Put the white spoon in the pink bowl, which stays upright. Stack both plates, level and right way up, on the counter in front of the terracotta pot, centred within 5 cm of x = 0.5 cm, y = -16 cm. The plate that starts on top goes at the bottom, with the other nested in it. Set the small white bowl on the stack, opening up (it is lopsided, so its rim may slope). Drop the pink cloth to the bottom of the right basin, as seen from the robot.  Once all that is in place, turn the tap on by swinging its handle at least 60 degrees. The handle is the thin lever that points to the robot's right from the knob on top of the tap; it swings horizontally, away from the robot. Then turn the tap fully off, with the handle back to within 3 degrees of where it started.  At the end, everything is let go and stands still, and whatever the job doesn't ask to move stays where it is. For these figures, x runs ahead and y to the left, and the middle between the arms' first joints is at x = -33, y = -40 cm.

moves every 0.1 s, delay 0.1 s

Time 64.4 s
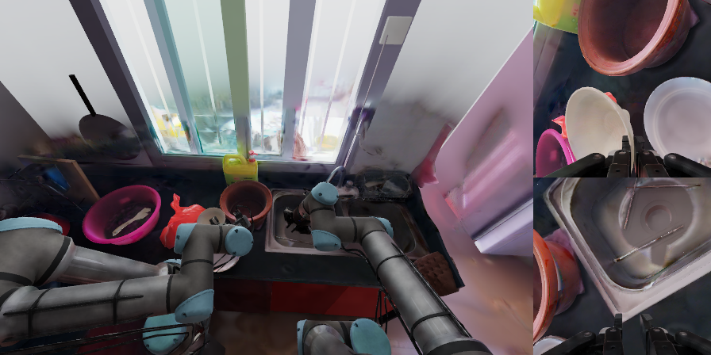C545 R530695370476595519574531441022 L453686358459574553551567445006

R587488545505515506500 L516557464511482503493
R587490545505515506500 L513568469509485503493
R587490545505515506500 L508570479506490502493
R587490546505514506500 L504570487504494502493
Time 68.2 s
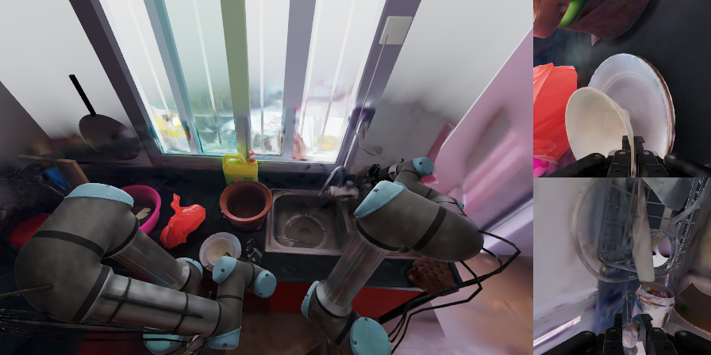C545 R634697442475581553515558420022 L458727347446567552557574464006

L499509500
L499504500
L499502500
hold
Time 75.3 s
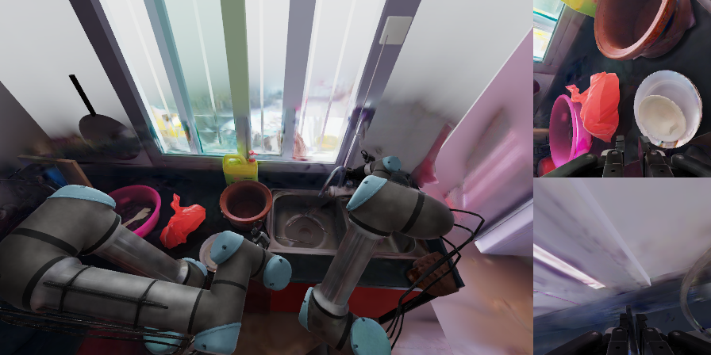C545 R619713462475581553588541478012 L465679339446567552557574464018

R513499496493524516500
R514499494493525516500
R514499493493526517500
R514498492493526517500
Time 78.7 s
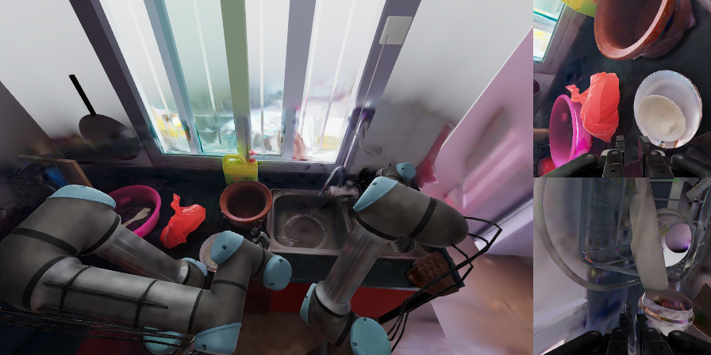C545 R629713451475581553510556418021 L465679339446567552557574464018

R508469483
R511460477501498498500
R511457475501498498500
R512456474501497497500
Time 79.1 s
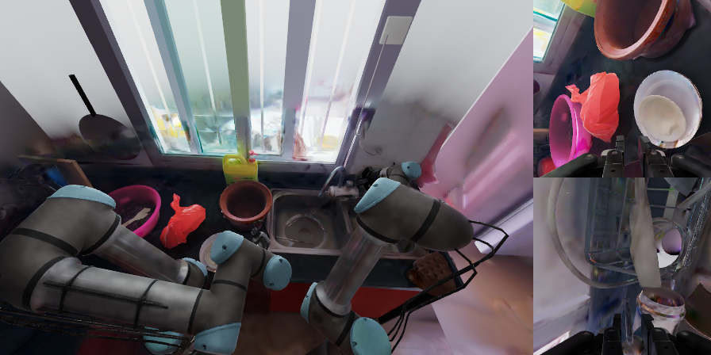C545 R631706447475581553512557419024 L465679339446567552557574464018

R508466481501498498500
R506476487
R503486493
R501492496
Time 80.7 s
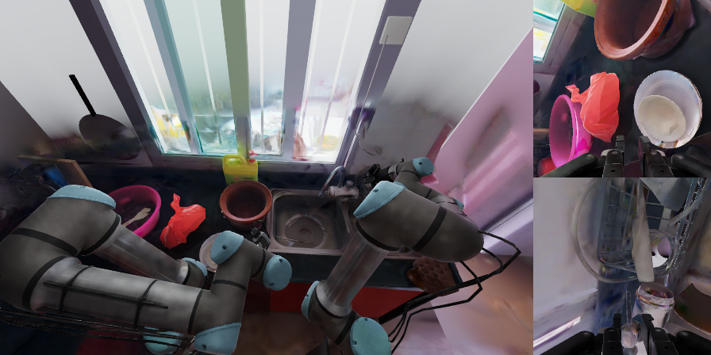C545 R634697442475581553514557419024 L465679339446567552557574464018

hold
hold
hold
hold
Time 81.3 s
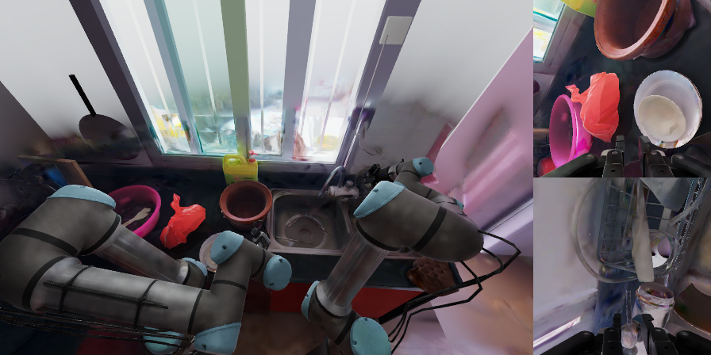C545 R634697442475581553514557419024 L465679339446567552557574464018

done
